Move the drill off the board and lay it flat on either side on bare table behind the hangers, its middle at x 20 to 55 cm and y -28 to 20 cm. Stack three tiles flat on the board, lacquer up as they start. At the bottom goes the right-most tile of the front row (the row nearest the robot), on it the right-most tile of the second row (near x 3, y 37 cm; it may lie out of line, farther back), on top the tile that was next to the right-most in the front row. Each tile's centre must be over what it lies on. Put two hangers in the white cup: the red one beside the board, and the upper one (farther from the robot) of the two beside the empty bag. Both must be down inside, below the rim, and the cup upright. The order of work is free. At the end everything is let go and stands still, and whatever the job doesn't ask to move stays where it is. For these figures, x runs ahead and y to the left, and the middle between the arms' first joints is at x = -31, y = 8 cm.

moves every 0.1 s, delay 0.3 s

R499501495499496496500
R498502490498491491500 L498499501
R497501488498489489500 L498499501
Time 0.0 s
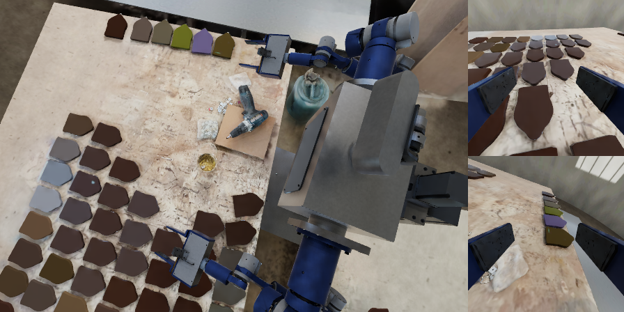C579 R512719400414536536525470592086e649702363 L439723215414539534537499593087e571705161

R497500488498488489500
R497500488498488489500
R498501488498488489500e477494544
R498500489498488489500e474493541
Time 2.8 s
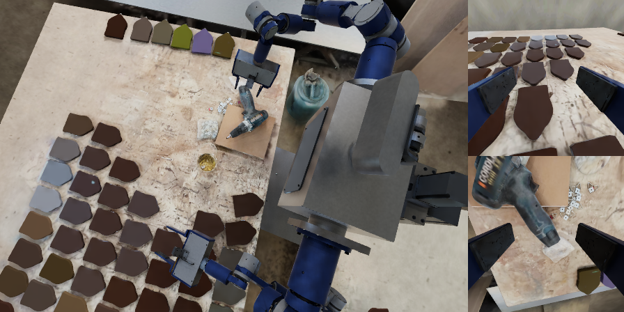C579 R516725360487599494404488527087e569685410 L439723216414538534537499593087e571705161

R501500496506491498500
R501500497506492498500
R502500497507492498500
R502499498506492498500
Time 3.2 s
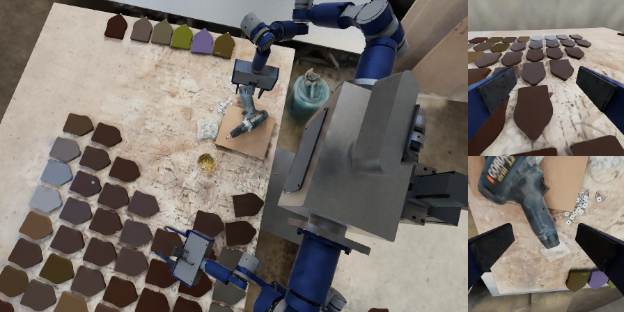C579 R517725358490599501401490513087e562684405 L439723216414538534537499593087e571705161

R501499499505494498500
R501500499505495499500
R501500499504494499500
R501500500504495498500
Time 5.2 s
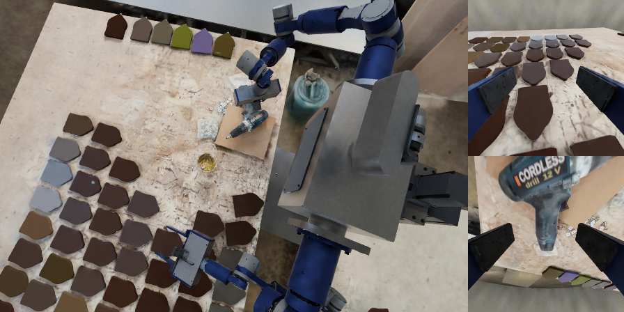C579 R520727350494597522403500475087e548681393 L439723216414538534537499593087e571705161

R500499504
R500499504
R499499504
R499500504
R500500504
R500499503
R499499503
R499499504
R499499504
R500499504
R500499504
R499499504
R499499504
R500500504
R500500504
R499499504
R499499503
R499499503
R499499504
R500499504
R499505506
R497511506
R497512507
R497512507
R498512506
R499512506
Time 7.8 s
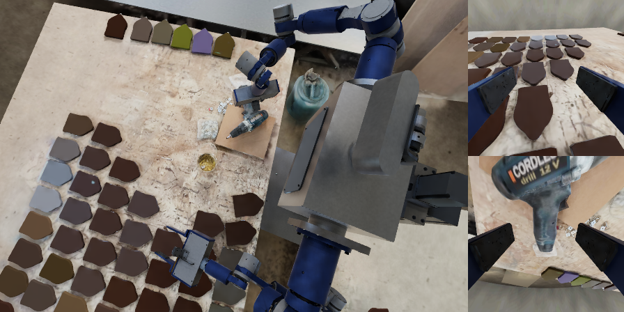C579 R519730351494597523403500475087e549681394 L439723216414538534537499593087e571705161

R499513506
R498512506
R499512506
R499513506
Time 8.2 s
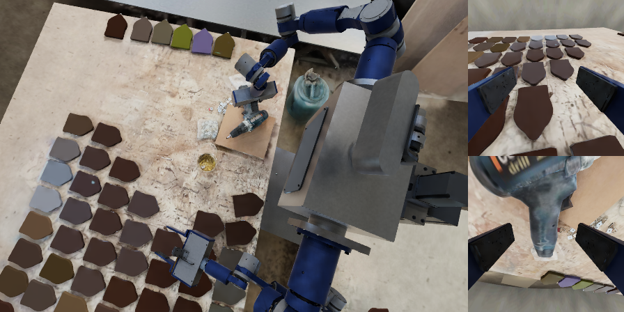C579 R518735353494597523403500475087e552683395 L439723216414538534537499593087e571705161

R499513505
R499509504
R500508505
R500509505
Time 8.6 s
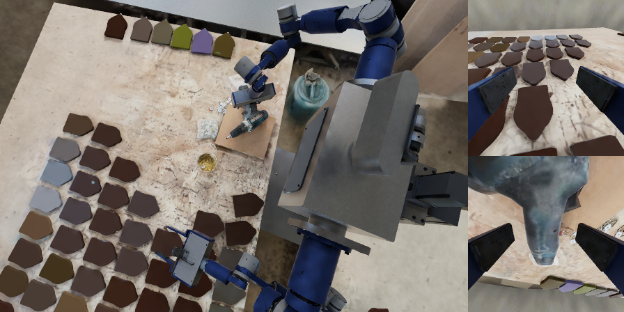C579 R518741354494597523403500475087e554685396 L439723216414538534537499593087e571705161

R499505504500500500460
R499501503500500500460
R499500503501501500460
R499500502500501501460
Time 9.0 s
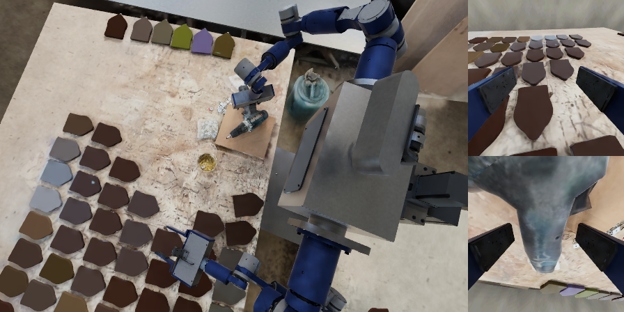C579 R518744355495597523404501474073e556686397 L439723216414538534537499593087e571705161

R499500502500501501460
R499491503
R499481503
R499476503
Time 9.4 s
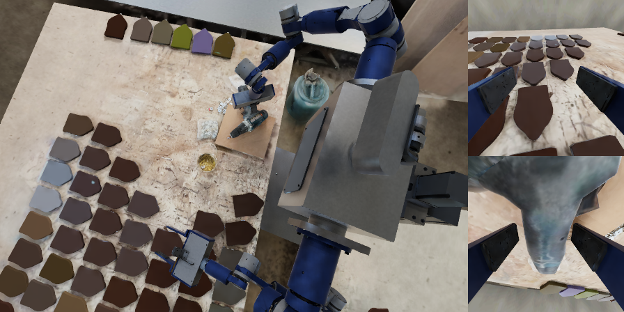C579 R518744355494597522404500474073e556685397 L439723216414538534537499593087e571705161

R499474501
R499475502
R499477502
R499487502
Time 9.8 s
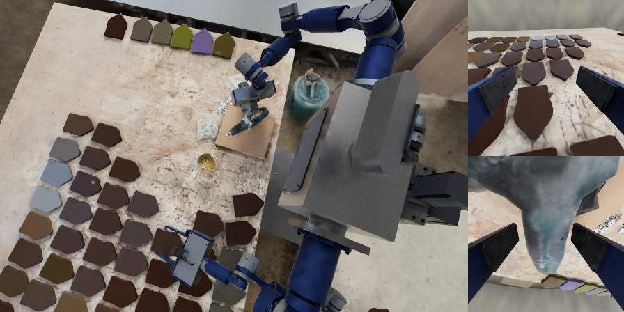C579 R518736356494597523403500475073e554683398 L439723216414538534537499593087e571705161

R499496502
R499499502
R499499502
hold
